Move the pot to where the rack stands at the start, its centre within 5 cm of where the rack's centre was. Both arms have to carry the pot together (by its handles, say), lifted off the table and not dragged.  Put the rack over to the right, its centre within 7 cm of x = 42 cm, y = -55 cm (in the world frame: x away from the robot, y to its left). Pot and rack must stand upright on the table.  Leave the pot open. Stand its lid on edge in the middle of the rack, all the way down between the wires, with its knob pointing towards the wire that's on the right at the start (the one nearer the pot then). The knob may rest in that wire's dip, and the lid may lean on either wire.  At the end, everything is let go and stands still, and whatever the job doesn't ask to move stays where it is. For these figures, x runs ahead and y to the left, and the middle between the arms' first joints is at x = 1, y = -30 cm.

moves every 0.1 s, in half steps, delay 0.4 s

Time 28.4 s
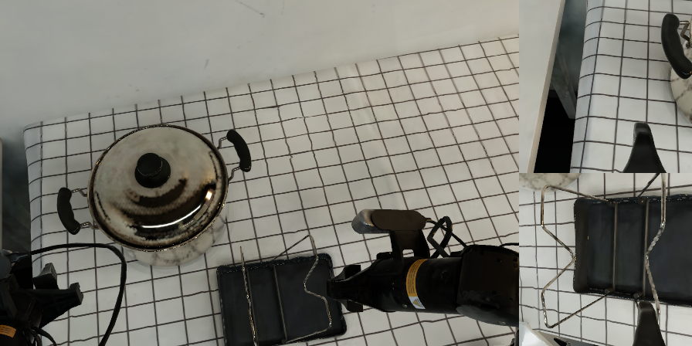C563 R527663291453586519588545514042 L428653290480568571595495532041

R487516503498504500500
R472530506498508500500
R460550511500508500500
R460558513500506500500
R464558512
R473542510
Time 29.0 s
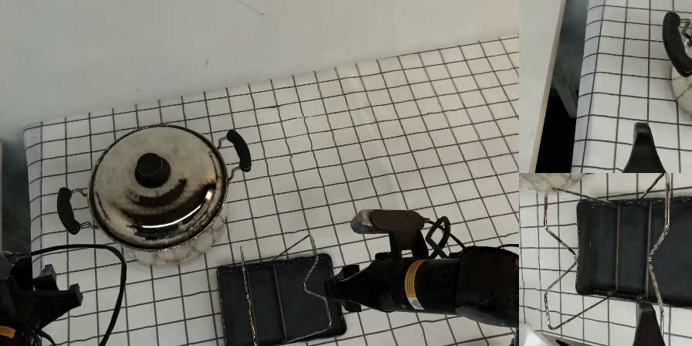C563 R525664292452586520588546513042 L428653290480568570595495531041

R479536510
R483532511
R488530509
R490526510
R492524508
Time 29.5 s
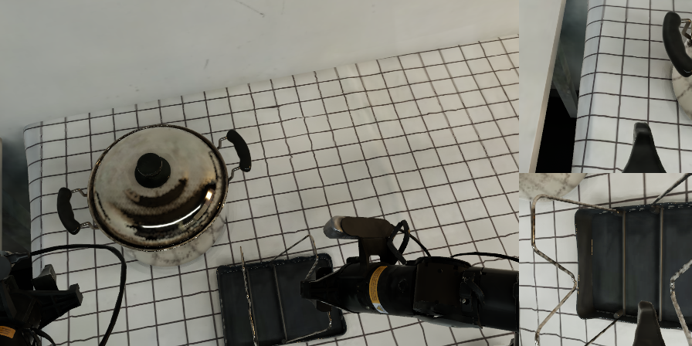C563 R519673293453586521588546511042 L428653290480568570595495531041

R494520509
R496520509
R496520509
R496520507
R499516506498502498486
